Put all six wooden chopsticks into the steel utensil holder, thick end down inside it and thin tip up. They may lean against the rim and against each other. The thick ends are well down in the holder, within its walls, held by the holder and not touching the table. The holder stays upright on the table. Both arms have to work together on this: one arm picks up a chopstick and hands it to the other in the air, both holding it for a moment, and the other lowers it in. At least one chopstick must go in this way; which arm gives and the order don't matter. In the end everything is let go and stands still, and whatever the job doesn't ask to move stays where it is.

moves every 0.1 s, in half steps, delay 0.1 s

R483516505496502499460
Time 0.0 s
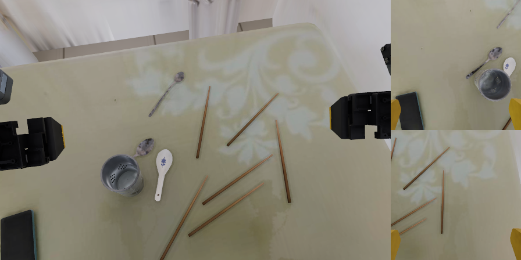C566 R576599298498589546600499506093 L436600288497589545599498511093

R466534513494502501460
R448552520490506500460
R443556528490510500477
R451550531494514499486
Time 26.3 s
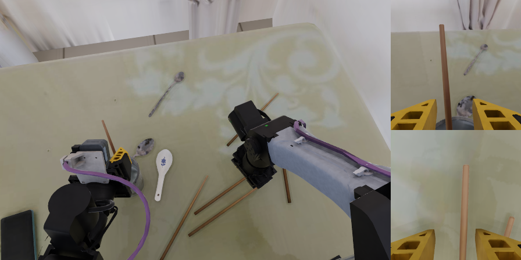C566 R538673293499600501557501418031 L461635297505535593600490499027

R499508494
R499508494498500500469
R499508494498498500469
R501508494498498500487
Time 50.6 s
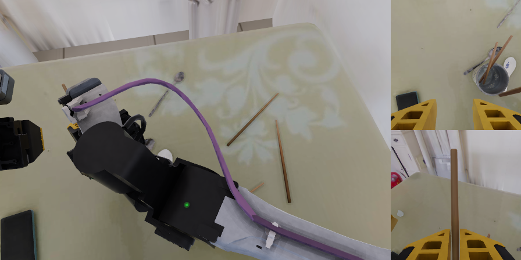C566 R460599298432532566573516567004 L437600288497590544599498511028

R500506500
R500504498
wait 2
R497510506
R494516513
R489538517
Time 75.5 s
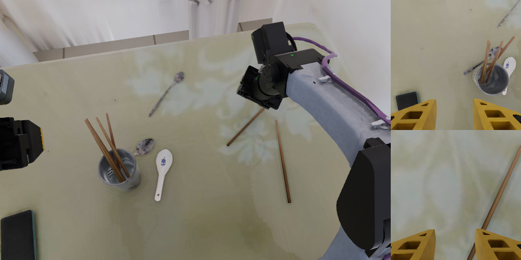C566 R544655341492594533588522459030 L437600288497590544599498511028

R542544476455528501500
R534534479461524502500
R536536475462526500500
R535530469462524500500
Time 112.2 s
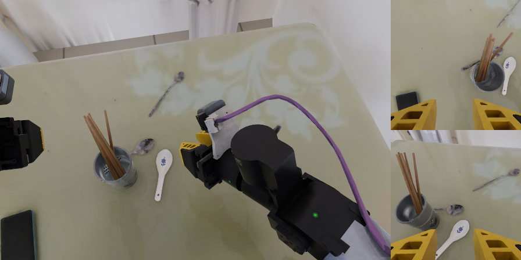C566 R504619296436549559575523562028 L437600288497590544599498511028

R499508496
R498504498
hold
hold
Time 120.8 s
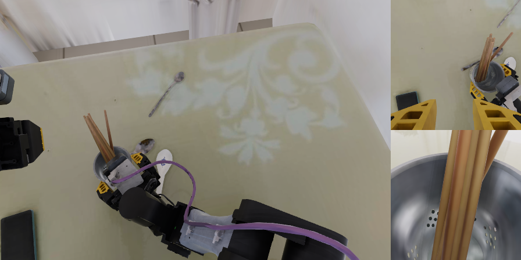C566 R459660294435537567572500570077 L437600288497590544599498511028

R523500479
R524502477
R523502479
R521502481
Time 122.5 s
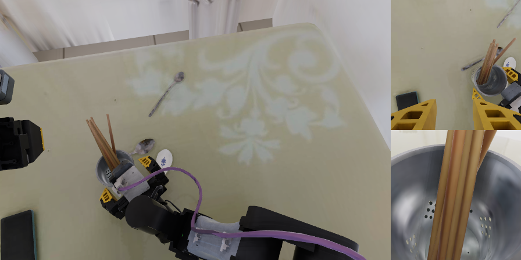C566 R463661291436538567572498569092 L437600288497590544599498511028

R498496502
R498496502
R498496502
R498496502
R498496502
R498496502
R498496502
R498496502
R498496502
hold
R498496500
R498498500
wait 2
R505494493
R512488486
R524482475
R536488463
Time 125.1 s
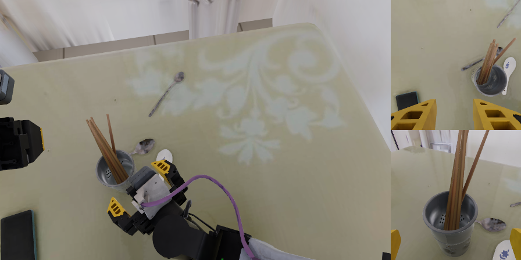C566 R478632280431527567571505570092 L437600288497590544599498511028

R586488495492502474500
R577504500492500472500
R547532497490498470500
R521548493490494472500
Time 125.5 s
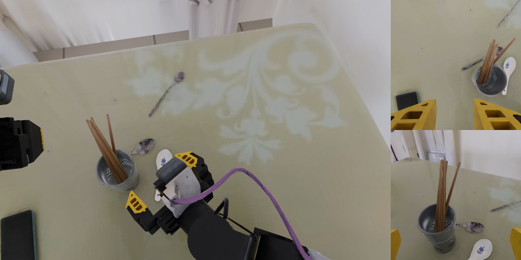C566 R490621281435527571574505567092 L437600288497590544599498511028

R503550492491492476500
R499540494495492481500
R497532495496494485500
R495528495498494488500
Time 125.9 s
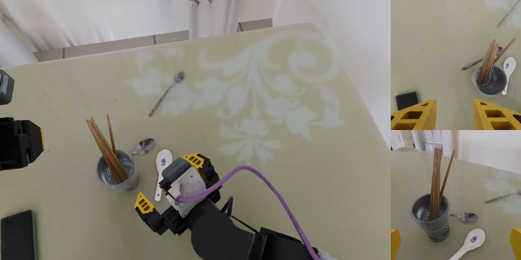C566 R491624280436533569574502568092 L437600288497590544599498511028

R494524497498494490500
R494520497499496492500
R496514499499498494500
R498506500
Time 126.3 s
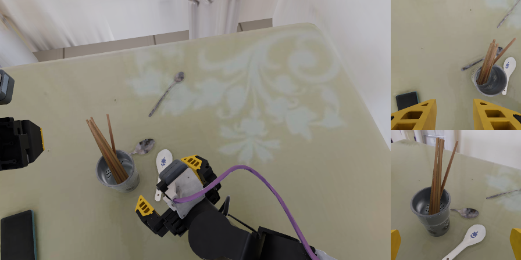C566 R490627280436536567572500569092 L437600288497590544599498511028

hold
hold
hold
hold
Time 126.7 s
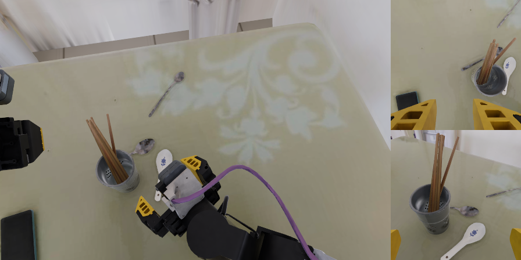C566 R490628280436537567572499569092 L437600288497590544599498511028

hold
hold
hold
hold
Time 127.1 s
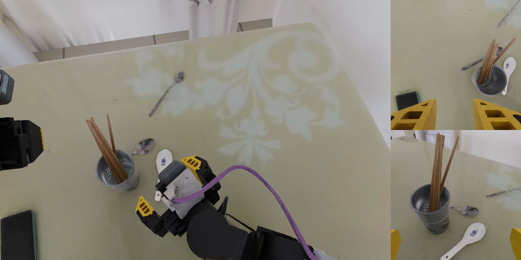C566 R490628280436537567572499569092 L437600288497590544599498511028

hold
hold
hold
hold
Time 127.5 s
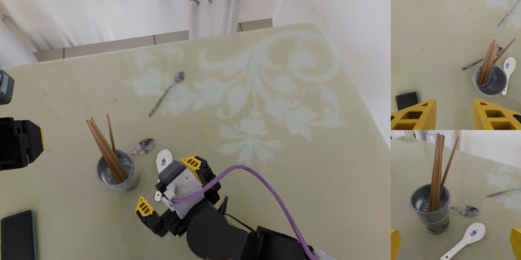C566 R490628280436537567572499569092 L437600288497590544599498511028

hold
hold
hold
hold
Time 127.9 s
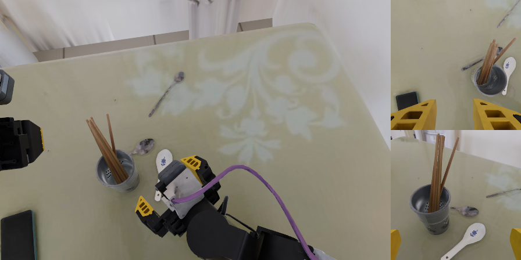C566 R490627280436537567572499569092 L437600288497590544599498511028

done
